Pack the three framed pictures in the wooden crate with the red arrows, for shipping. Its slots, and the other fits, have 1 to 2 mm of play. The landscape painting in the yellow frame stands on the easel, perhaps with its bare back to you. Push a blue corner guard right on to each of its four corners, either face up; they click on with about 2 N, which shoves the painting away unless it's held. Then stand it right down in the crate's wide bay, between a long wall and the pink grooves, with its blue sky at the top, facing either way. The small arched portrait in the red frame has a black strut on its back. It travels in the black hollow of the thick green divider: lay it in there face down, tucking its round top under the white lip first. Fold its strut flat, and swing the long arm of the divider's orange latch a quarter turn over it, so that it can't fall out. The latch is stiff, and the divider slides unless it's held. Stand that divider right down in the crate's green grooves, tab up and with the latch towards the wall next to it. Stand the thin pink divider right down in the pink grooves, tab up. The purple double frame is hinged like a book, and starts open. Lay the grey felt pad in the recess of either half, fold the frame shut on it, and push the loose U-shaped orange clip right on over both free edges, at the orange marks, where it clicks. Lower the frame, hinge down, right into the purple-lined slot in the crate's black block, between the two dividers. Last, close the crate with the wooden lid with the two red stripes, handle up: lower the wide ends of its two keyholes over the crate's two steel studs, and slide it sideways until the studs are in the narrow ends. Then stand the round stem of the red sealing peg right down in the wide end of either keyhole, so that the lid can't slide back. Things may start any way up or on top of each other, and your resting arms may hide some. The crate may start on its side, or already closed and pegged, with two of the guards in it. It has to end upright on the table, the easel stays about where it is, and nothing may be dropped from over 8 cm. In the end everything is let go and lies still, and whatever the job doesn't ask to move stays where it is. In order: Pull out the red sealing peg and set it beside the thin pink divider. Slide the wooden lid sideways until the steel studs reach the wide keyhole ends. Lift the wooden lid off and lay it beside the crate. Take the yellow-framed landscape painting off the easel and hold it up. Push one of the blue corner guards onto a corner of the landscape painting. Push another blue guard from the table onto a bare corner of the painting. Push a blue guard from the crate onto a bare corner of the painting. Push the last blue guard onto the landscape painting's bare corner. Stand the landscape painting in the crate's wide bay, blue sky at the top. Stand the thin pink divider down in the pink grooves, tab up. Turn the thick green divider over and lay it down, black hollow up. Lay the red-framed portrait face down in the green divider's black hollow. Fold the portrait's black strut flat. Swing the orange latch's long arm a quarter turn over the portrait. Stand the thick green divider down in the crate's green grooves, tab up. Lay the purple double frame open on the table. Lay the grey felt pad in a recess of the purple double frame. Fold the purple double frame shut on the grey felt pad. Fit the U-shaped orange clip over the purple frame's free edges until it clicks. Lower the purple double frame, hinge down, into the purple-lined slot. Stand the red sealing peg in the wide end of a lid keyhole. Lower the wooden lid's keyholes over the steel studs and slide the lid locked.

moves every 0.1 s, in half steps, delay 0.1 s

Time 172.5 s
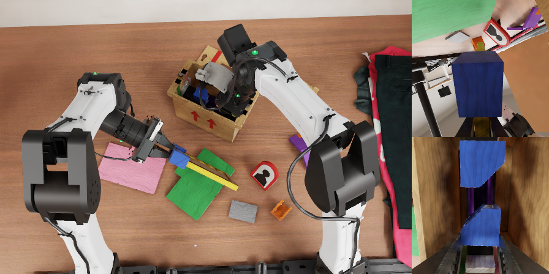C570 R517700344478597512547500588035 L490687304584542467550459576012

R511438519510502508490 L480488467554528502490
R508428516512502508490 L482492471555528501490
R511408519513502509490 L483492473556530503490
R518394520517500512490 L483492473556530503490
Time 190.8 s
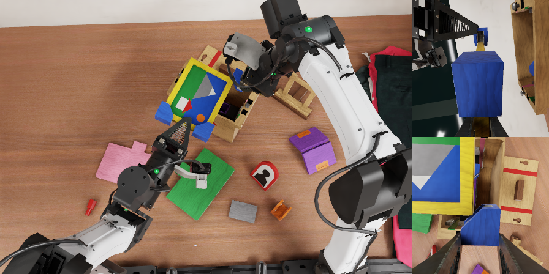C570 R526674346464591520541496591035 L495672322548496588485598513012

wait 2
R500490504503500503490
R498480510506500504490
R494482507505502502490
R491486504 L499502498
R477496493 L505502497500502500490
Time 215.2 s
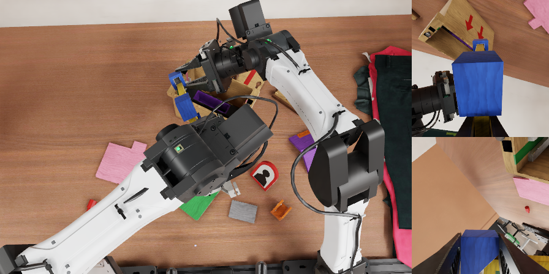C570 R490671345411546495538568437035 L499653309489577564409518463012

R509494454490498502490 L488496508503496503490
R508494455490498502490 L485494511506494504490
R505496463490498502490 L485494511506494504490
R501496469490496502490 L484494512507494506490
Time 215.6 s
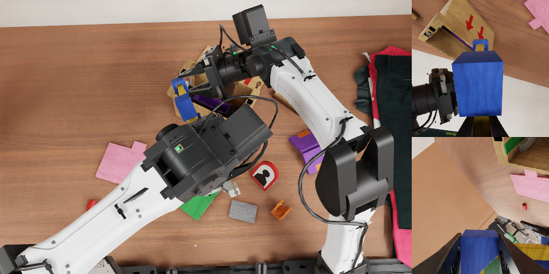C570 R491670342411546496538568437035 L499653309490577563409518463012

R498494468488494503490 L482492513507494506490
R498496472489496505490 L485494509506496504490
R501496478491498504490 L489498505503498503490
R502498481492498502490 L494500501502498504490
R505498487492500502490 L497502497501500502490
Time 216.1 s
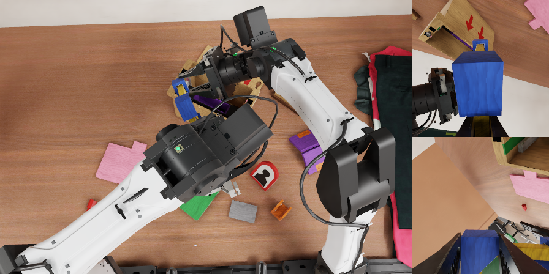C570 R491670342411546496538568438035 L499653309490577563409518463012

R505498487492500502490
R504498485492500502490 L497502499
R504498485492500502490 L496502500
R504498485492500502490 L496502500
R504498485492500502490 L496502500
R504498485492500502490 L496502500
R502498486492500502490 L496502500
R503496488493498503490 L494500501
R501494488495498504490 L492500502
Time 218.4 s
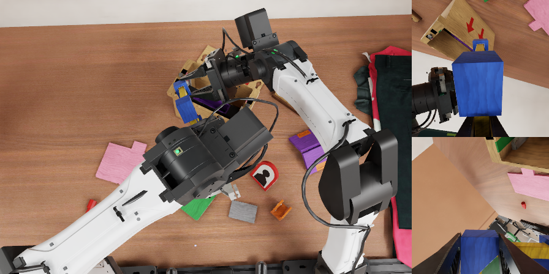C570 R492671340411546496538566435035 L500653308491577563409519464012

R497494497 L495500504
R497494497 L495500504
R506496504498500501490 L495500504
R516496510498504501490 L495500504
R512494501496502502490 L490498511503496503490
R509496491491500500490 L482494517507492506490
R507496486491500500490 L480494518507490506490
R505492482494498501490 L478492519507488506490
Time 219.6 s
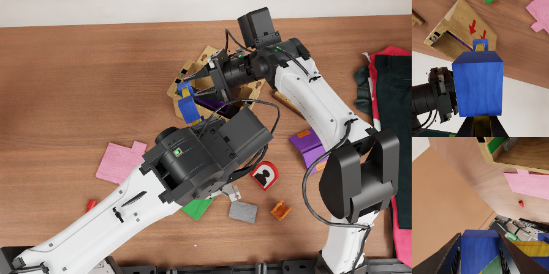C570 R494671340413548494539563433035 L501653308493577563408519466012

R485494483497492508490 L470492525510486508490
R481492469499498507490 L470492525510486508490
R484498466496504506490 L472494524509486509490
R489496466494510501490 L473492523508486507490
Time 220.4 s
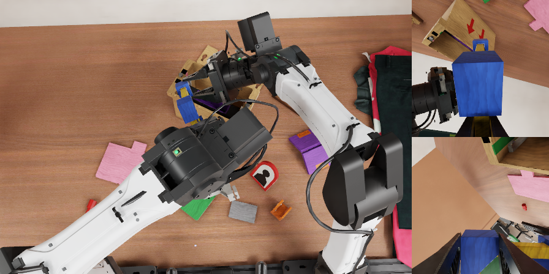C570 R493671340412547499536566434035 L500653308492577563408518466012

R484486470492486506490 L472488526511484506490
R483486473493486508490 L473490528511484506490
R481486473493486510490 L471490529512484508490
R482486480493488510490 L476492524510486507490
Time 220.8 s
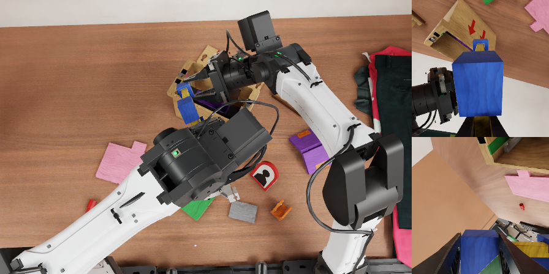C570 R494671340413549498538565434035 L500653307493577563408519466012

R484488485495490509490 L481496520507488506490
R486490489497490508490 L483498517507490506490
R486490493497492508490 L489500514504490505490
R488492499499492507490 L492502510502492504490
R488492499498492505490 L492502510502492504490
R488492499498492505490 L492502510502492504490
R488492499499494507490 L492502510502492504490
R488494497499494507490 L492502510502494504490
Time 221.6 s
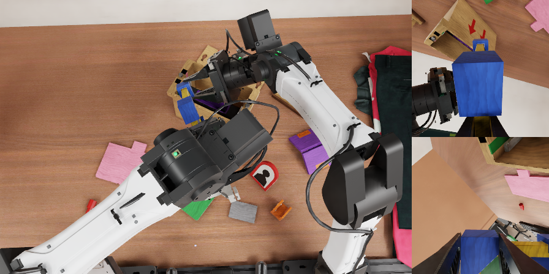C570 R494671340413549498538565434035 L500653307493577563408519466012

R489494496496494506490 L492502510502494504490
R489496496496494506490 L492502510502494504490
R489494496497494508490 L492502510502494504490
R489494496499494507490 L492502510502494504490
R489496496496494506490 L492502510502494504490
R489496496496494506490 L492502510502494504490
R489496496496494506490 L492504510502494504490
R489494496496494506490 L492504510502494504490
R489494496496494506490 L492502510502494504490
R488494497499494507490 L492502510502494504490
R492492493499494507490 L491504500502496504490
R496492486498494505490 L490506492500500504490
R501492488501498502490 L494506487502502504490
R506494495505502497490 L498506486501504502490
R498490490511498499490 L500506491506502504490
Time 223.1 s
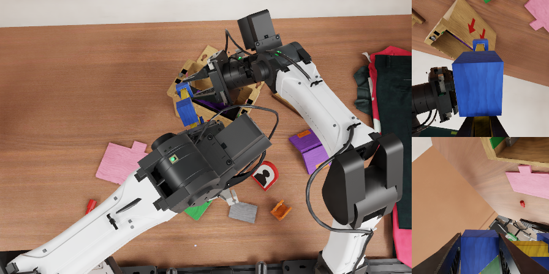C570 R494670339412547496538565434035 L500653306493576565408519467012

R485482487516494501490 L500504496511498504490
R481474493522494505490 L499504498516496506490
R480470494527494505490 L497502499519494507490
R482468495528492507490 L500504500520494506490
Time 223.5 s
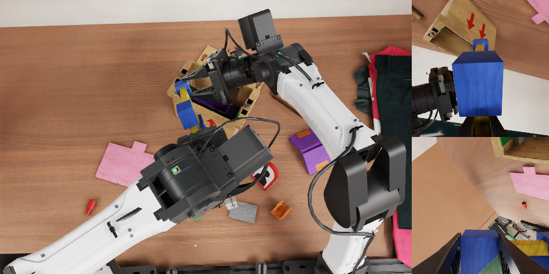C570 R493667339411545499536571440035 L500653305490569571407519469012

R482464495529492506490 L501504502521494508490
R482462495530492508490 L501504502521492508490
R482460495530492508490 L501504502522492510490
R484460494530492508490 L500504500521494508490
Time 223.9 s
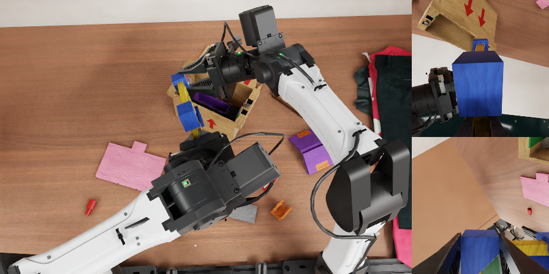C570 R491662341409541503534580451035 L500653306484558580407518469012

R486464493526494508490 L502506499519494507490
R487470491520494506490 L499506498513496505490
R487474491520494504490 L499504498511496504490
R489478494520494504490 L499504498510496502490
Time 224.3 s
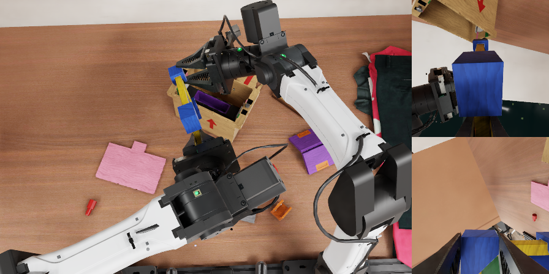C570 R490658342407537505532586460035 L500653306481549585407518469012

R491482500517496503490 L499500503507496501490
R495488504513498500490 L501498506506496499490
R498494510511500499490 L501496511504494498490
R498494510509502500490 L501496511504494498490
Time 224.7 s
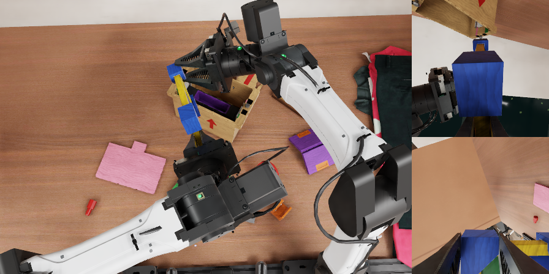C570 R490656342406535506531588464035 L500653306479545587407518468012

R498494510509502500490 L501496511504496498490
R497496508506502499490 L500496509
R499498507 L502498508
R499498507 L501498506
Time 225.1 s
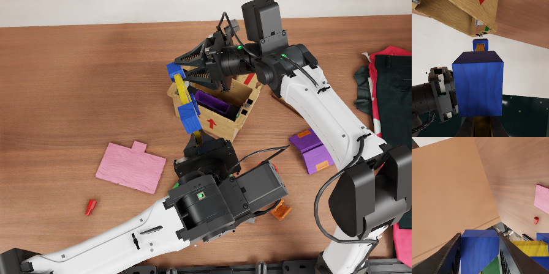C570 R490656343406534506530589466035 L500652307479545587407518468012

R499498507 L501498506
R499498507 L501498506
R498498505 L501498506
R498498505 L500498504
R497500503 L499496503
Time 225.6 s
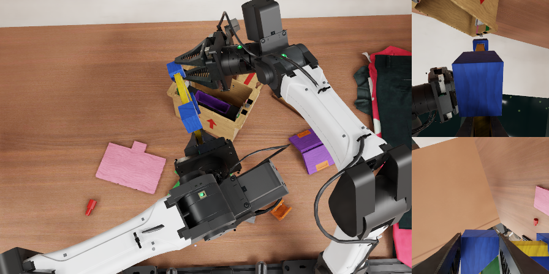C570 R490656343406534507530589467035 L500653307478544587407519468012

L499496503
hold
hold
hold
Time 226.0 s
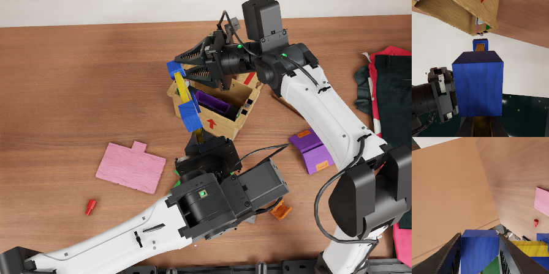C570 R490655343406534508530590467035 L500652308478544587407519467012

hold
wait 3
R505496506500502500514
R513488514503504501511
R516486515503504501509
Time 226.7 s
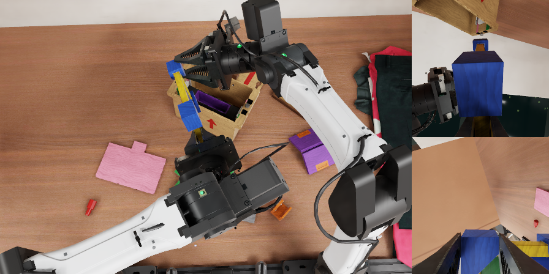C570 R490655343406534507530590468041 L499652308477544587408519466012

R519490522505508497500 L511502490
R518502525505512496500 L516504488497506499490
R514510526506512493500 L513504490497506499490
R514516525505512491500 L512504492
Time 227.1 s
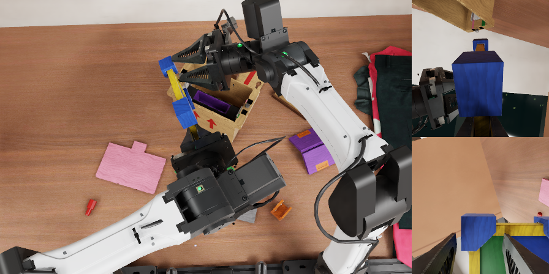C570 R489652341405531502529590467046 L498652309475543587408519465012

R513520523505512491500 L509504496
R512518525505512491500 L507504497
R513518527505514491500 L505504497
R513518527505514491500 L505502497
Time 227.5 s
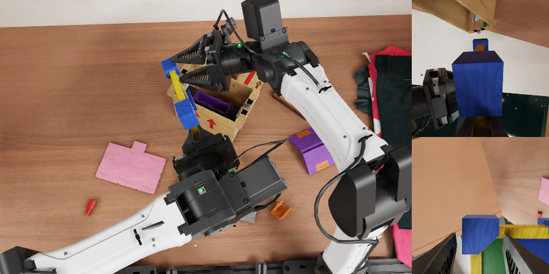C570 R489652340405531501529590467046 L499652309476543587408519465012

R513518527505514491500 L505504497
R513518527505514491500 L504502498
R513518527505514491500 L504502498
R513518527505514491500 L504504498
R512518525505514491500 L504502498
R511516524506512493500 L503502497
R508516518504510494500 L503502497
R506514508
R503510501 L496500500
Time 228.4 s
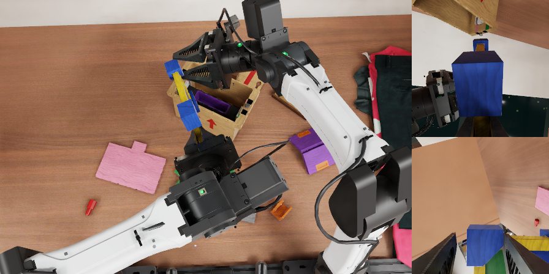C570 R490654343406535508531590469046 L500652308478544587408519467012

R501504497 L492498502
R500500496 L492496502
R500500496 L492496502
R500498496 L493496503
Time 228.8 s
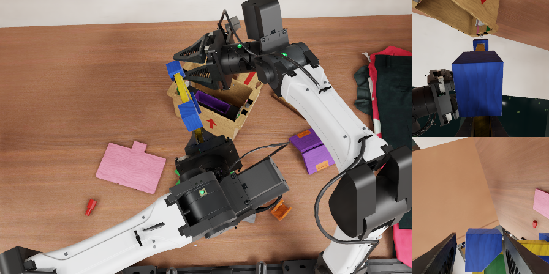C570 R490655344407536508531589468046 L500652308478545587408519467012

R500496496 L493496503
R501496497 L493496503
R501496497 L495496503
R501496497 L494498501
L496498500
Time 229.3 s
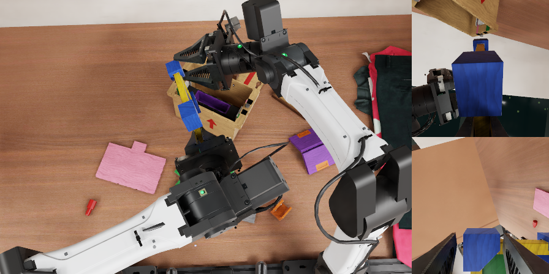C570 R490655343407535508531590468046 L500652308478544587408519467012

hold
hold
hold
hold
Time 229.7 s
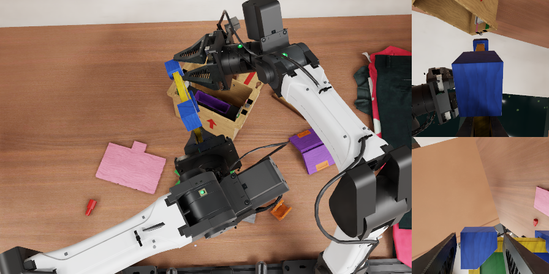C570 R490655343406534507531590468046 L500652308478544587408519467012

R500500500500500500460
R500500500500500500460
R500500500500500500467
R500500500500500500467
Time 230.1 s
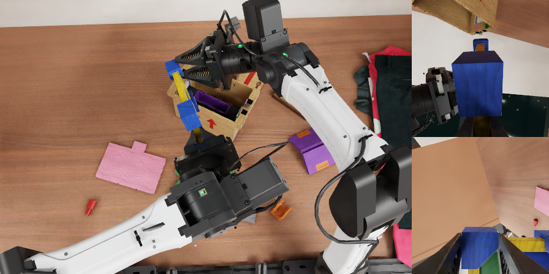C570 R490655343406534507531590468035 L500652308477544587408519467012

R500500500500500500467
R501512497495500498490
R503524497492500497490
R500522487491498500490 L495498503500498500490
R499518478489496501490 L492496506503496501490
R497500479492496502490 L492490506504496500490
R495484480497496503490 L491486509507494501490
R494478478498496505490 L491484509507494501490
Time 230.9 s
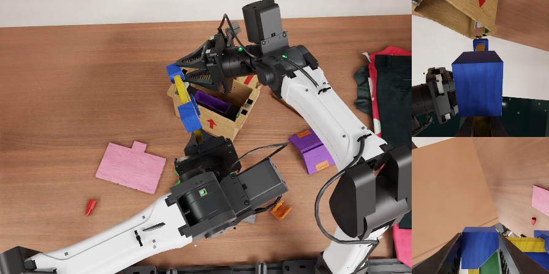C570 R490657342407535506531589466035 L500653307478546586408519467012

R494478478497496503490 L489484510510494502490
R494480478495496504490 L488484512510494502490
R497482484497498503490 L491486509507494501490
R500482491499500503490 L494488505505496502490
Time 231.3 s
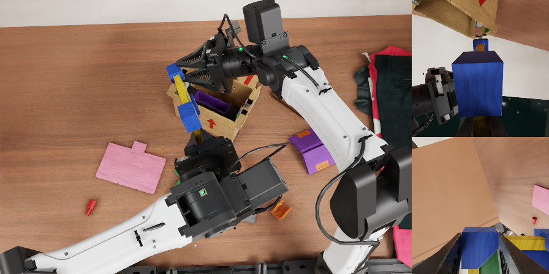C570 R491656342406535506531589466035 L500653308478545586408519467012

R501484497 L499492503504498500490
R502486499501502502490 L501492502
R499486498 L501492502
R499486498 L499492503
R499486498 L501492502
R499486498 L499492503
R499486498 L499492503
R499488498 L499494503
R499488498 L499494503
R499492498 L499496503
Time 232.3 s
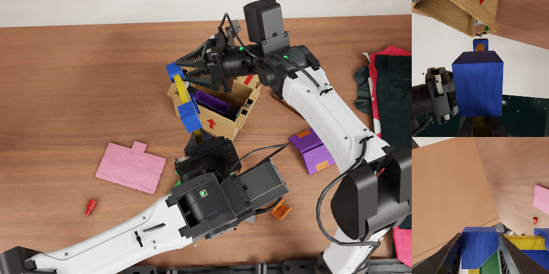C570 R491655342406534507530589467035 L500652307478544587408519467012

R499494498
R499496498
R499496498
hold
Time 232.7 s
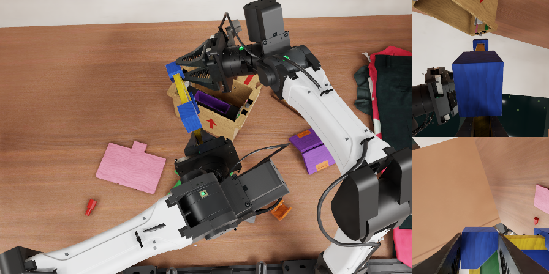C570 R491655342406534507530589466035 L500652307478544587408519467012

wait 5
R495492485499494503490 L496500506
R491486471501490506490 L491498509501496502490
R488486475501486506490 L489498510
R487490482498484505490 L487500510
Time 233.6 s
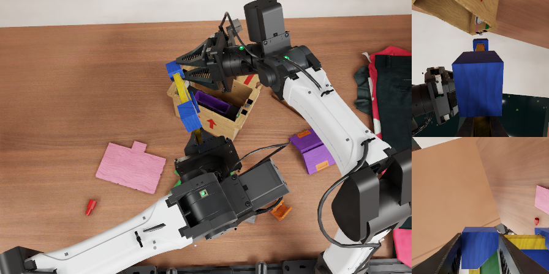C570 R491654342406534508530589467035 L500652308477543587408520466012

R487492482498482505490 L487502510
R485490483499480507490 L487502510
R481492469499482507490 L488504508
R475494454499484507490 L487506506497496503490
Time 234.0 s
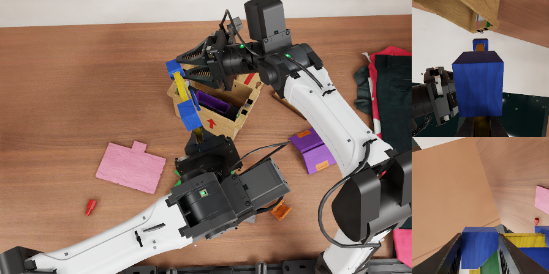C570 R491653342407535508531589467035 L500651308477542588408521466012

R477496455499488507490 L487506506497496503490
R482498456498494505490 L490506507
R490496469495492504490 L494504507
R496496482494488505490 L494502507
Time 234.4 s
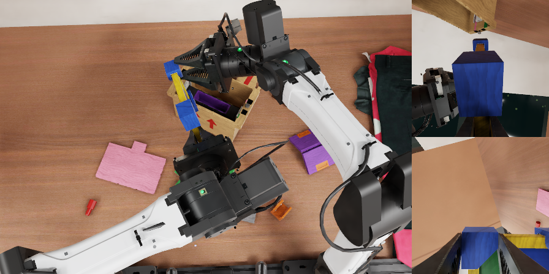C570 R490654342407534511529590468035 L499652308476543587408519466012

R493494481495486504490 L494502507
R495490474494484507490 L494502507
R497486470494482507490 L494502507
R496488469494482507490 L494502507
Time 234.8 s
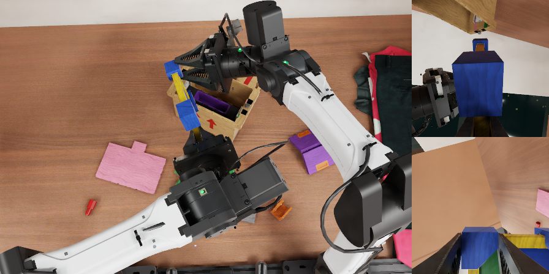C570 R490654342407535512529590468035 L499652308477544587408519466012

R495486469495482509490 L493502508
R495486476497484508490 L494500505
R497490479496486506490 L497502503501498502490
R497492484498486505490 L499502503
R499494489498488505490 L501502502500500500490
R499496494500490504490 L502502499
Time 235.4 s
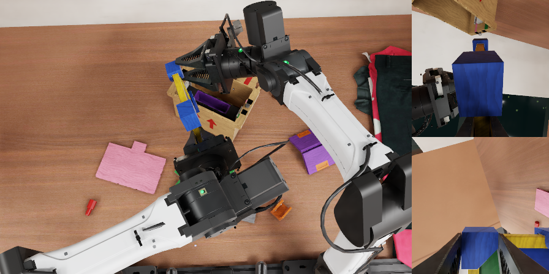C570 R490654342407535512530590467035 L499652308477544587408519466012

R501498497500492504490 L504502498500502500490
R501498497497492503490 L504502498
R501500497497492503490
R501498497499492503490
R500498496499492503490
R501498497500492504490
R500500496498492505490
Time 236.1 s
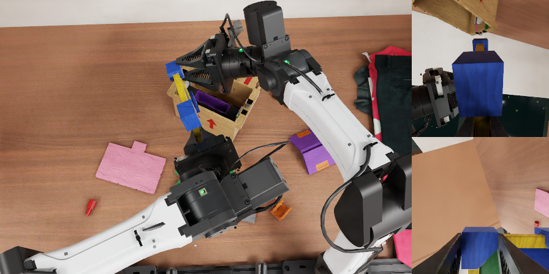C570 R491654342407535512530590467035 L500652308477544587408520466012

R498500496497492503490
R497500497499492503490
R495502498499494503490 L499504498
R494504496 L497506499
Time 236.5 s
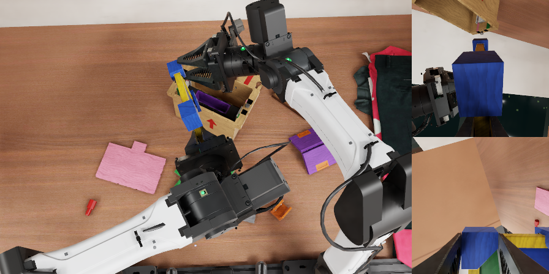C570 R491654342407534510530590467035 L500651308478543587408520467012

R496504495 L499506498
R496504495 L499506498
R496504495 L497506499
R497504497500498500514 L497504499
R497504497500498500514 L499504498
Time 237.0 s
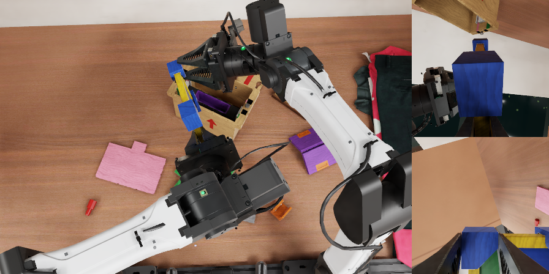C570 R491654342406534509529590467035 L500652308478543587408520467012

R499502498500498500512
R504510514502508495500 L506504495
R505514520503512492500 L508504494496506502490
R505514520505512491500 L508502494496506502490
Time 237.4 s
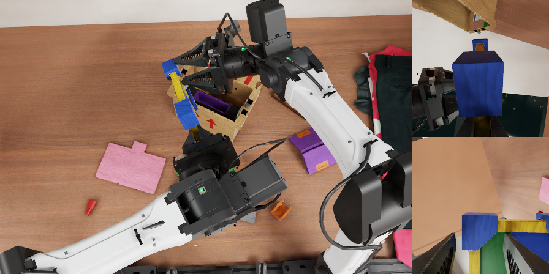C570 R490652339405530503528590467047 L499652309476543587409520465012

R506500513506512493500 L508500494
R509486505509510496500 L507500497
R521478502507508497500 L505500497
R535470499507508497500 L505500497
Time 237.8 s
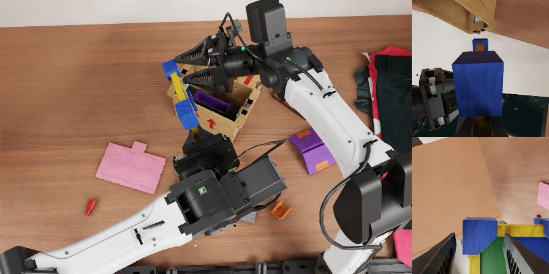C570 R491653341406532506529590467047 L499652309476543587408519465012

R542464496508506498500 L504498505497500499490
R548456500512506501500 L505498511497496499490
R557470495504512505485 L508492518500492491490
R563486488496516506485 L514488525504486480490
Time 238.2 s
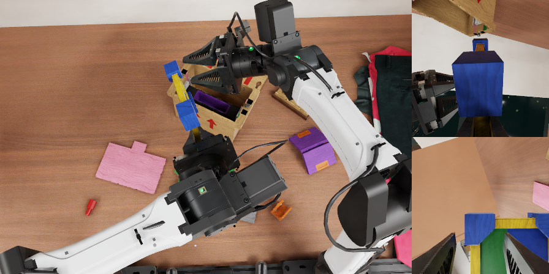C570 R496652340406534508530589465044 L499652308477545586408518466012

R578496482485522509492 L517488532504480470490
R587500484476528511500 L517490536504476461490
R573496486478526510500 L514492531504478465490
R575486485481526511500 L513496529502480466490
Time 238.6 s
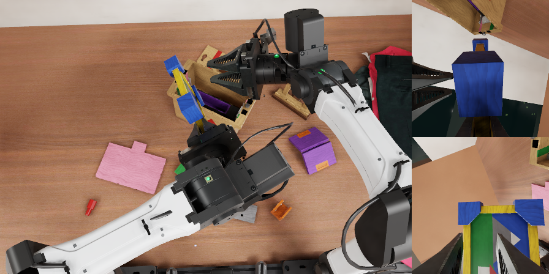C570 R507653339406531517522588459033 L501651312476547585414530459012

R579482485484526512500 L515496528502480466490
R591480487483530515500 L514496531502478466490
R590484485479532516500 L518494534503476459490
R587492478473532517500 L520494539503472454490
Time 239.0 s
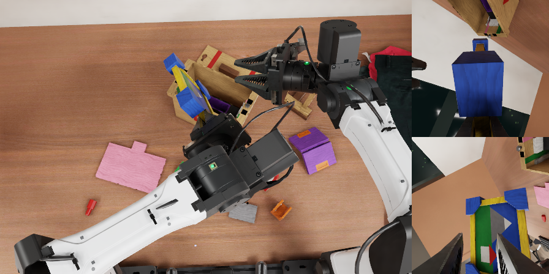C570 R520651339408527529510586451033 L503650315476550584423543453012

R553516495469526514500 L523494540503470450490
R521532517470520512500 L526496541502470448490
R501532517475512507500 L518500529502478462490
R503534512479510503500 L518498529499478461490
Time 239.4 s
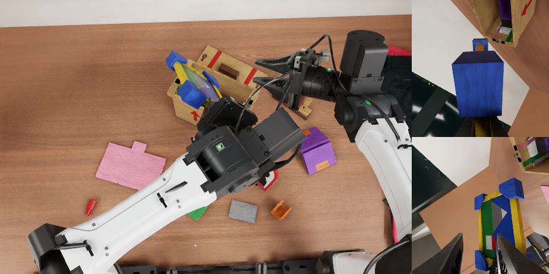C570 R528650339410524537498582443033 L506648320477553581440558445012

R503530507485508500500 L522496534500476458490
R504524505489506501500 L526494541501472451490
R504522505491506500500 L522500538501472453490
R504524505491506500500 L517502532500478462490
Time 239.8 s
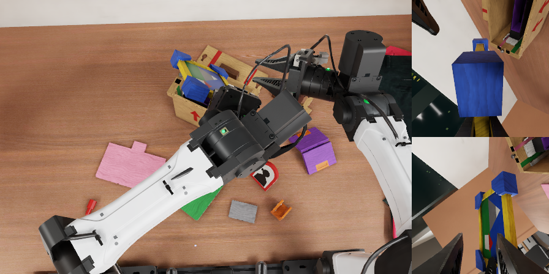C570 R528651339411524537496579439033 L509647325480558579461570439012

R503520505493504499500 L517500527502480466490
R502512504 L517498523502484471490
R501506502 L517498523502484471490
L515498524501484473490
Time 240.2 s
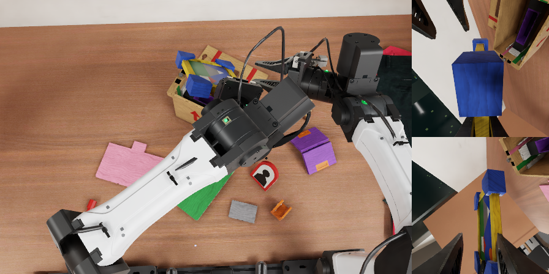C570 R528654340411526538495577437033 L511646327482559579474574438012

L513500523500486476490
L513500518500486476490
L511500515501486473490
L509500514501488478490
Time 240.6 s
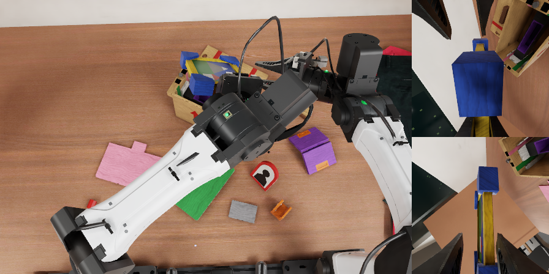C570 R528654340411526538495577436033 L513645328485561578485577438012

L506502513500490485490
L504500514501492488490
L504500514500494491490
L504502514499494494490
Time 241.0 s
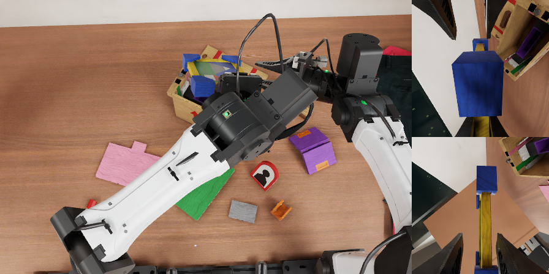C570 R528654340411526538495577436033 L513645328486561578491577437012

L504502514499494494490
L502504510500496496490
L501506506
L502502504
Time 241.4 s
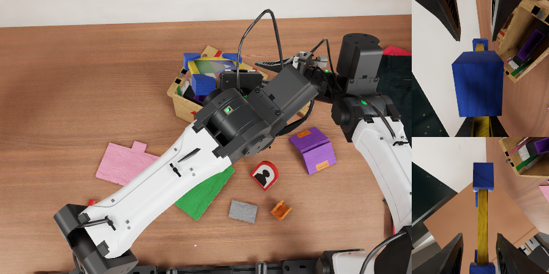C570 R528654340411526538495577436033 L514645329486562577494578437012

hold
hold
hold
hold
